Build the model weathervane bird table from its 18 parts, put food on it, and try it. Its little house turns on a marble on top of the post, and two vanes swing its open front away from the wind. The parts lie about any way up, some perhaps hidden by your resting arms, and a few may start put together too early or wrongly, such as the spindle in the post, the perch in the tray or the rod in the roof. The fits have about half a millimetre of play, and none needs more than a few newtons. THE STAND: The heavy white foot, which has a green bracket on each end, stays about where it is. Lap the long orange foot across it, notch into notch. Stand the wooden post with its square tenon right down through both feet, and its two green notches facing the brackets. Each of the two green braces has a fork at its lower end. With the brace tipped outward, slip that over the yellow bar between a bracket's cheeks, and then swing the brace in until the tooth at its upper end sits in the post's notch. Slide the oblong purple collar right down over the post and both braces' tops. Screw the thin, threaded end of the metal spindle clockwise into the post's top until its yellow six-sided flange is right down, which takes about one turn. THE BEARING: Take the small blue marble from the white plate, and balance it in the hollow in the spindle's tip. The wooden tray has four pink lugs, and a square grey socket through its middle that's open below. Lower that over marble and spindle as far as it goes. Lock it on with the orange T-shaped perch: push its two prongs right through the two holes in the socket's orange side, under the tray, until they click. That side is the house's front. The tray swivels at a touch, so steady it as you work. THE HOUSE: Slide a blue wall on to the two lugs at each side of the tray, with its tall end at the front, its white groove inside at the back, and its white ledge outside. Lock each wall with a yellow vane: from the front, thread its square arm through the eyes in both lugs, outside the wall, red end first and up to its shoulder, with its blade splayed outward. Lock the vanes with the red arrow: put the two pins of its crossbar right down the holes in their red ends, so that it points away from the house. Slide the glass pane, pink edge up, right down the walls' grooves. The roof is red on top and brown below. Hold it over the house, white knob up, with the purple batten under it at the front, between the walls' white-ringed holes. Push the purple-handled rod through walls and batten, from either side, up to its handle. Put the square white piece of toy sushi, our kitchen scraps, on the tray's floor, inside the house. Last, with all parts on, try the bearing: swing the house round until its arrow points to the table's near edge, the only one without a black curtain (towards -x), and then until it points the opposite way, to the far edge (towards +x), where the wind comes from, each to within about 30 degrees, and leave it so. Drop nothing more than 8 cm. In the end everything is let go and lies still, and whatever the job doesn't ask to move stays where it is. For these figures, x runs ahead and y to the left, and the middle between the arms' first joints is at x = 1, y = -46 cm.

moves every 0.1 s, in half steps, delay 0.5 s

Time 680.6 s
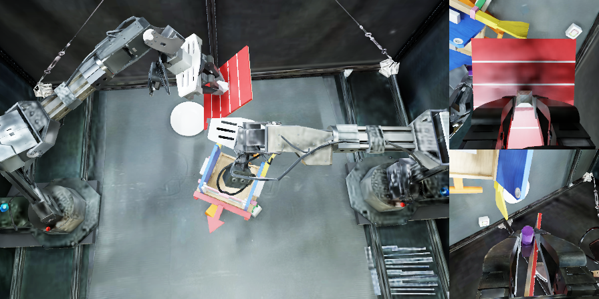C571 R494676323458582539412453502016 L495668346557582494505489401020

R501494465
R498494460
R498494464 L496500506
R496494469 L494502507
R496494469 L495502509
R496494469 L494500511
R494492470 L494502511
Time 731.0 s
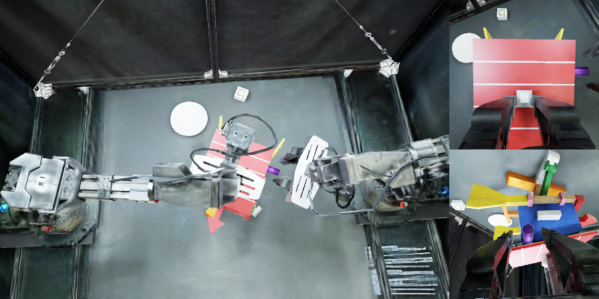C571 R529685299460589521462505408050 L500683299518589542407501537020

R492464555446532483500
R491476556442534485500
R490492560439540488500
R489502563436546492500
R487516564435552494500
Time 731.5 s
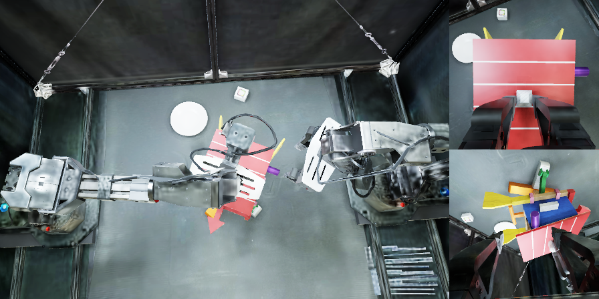C571 R533673304471596504452489413066 L500683299518589542407501537020

R485522564436556496500
R485526563439560499500
R487530562440562501500
R488534561442564502500
R488536561445568503500
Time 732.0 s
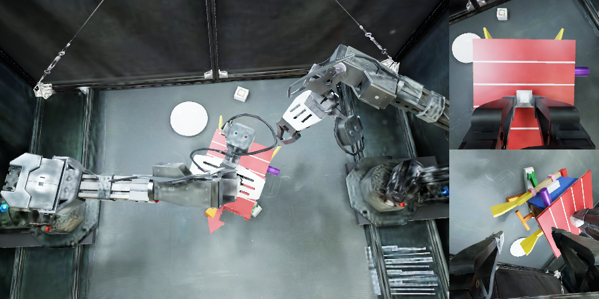C571 R531673319476592468425462446066 L500683299518589542407501537020

R486536560448570504500
R486536560450572505500
R485536563453574506500
R485536563455576506500
R487540562457576507500
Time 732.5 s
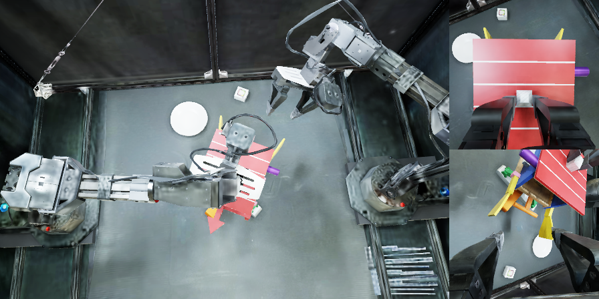C571 R529681335455573449413450506066 L500683299518589542407501537020

R487542562457576507500
R487552564459578506500
R488558565461580505500
R490572565460580503500
R492582564462580503500
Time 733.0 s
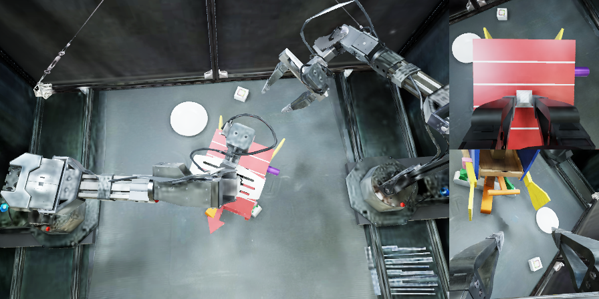C571 R526691349427556462435459565066 L500683299518589542407501537020

R493592557465576504500
R492596549468570502500
R493592535473556503500
R494580528477546501500
R493566520481536501500
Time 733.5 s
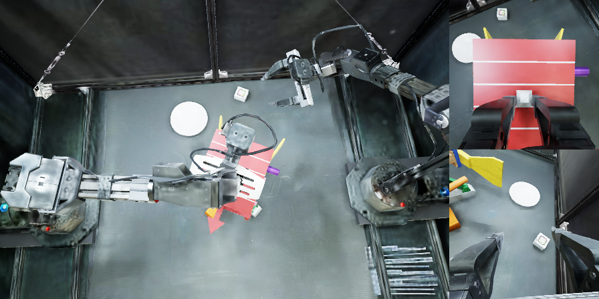C571 R524706364413549498487480597066 L500683299518589542407501537020

R492560516486530502500
R484546509490518502500
R478536505493510503500
R476518505
R476506504
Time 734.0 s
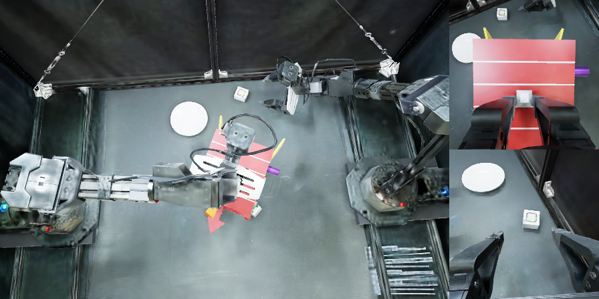C571 R523726374418551525528497596066 L500683299518589542407501537020

R483494501
R487488499
R489484500
R490484497
R490486497
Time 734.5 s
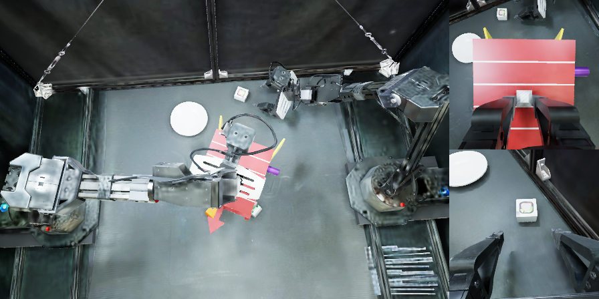C571 R520736375421554529536501593066 L500683299518589542407501537020

R490486497
R490484497
R490484497
R492486497
R490484497
R490484497
R493486499
R496488500
R496490502
R496488502
R498490501
R499490503
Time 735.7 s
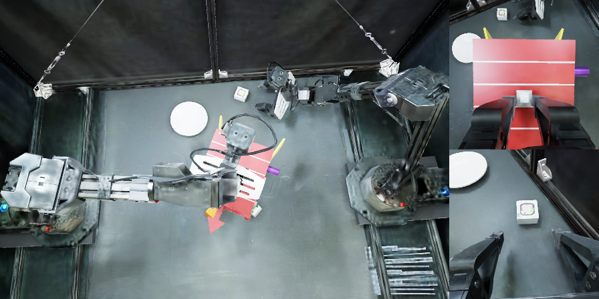C571 R519736375420553529536502593066 L500683299518589543407501537020

R499490503
R499490503
R500492500
R498490501
R498490501
R498492501
R498490501
R498490501
R488498507
R477504512503500503500
R466516518502502506500
R459524521
R460524519
R466524516
R474522511
R479518507
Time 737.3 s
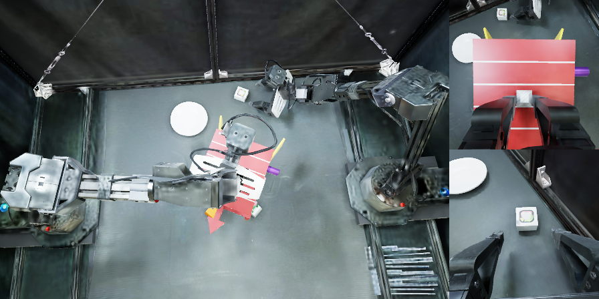C571 R515736378419550530536501593066 L500683299518589543407501537020

R487514505
R493510503
R496506502
R500506500
R500504500
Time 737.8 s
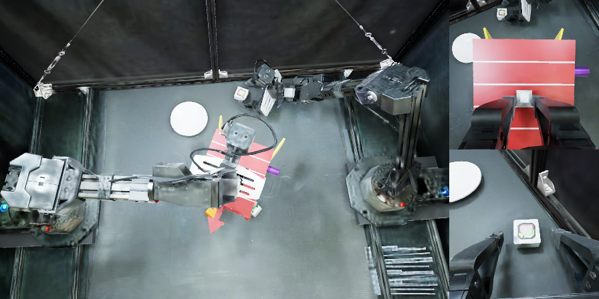C571 R508740381419549531536501593066 L500683299518589543407501537020

R500504500
R502506499
hold
R502504499
R502504499
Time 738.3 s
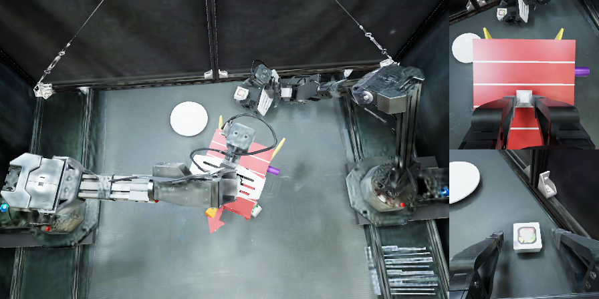C571 R507741381419550531536501593066 L500683299518589543407501537020

hold
hold
R502504499
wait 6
R502504499500502500482
R500504500501502502482
R499506498500502500490
R500506496
R501504493500500500460
R500504496500500500460
R501504493497500499464
R501504493497498499464
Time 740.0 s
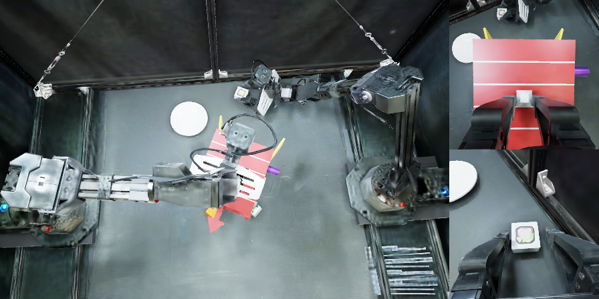C571 R507741382419549532537501593049 L500683299518589543407501537020

R501506493497498499464
R502506495
R502506495
R502504495
R502504495
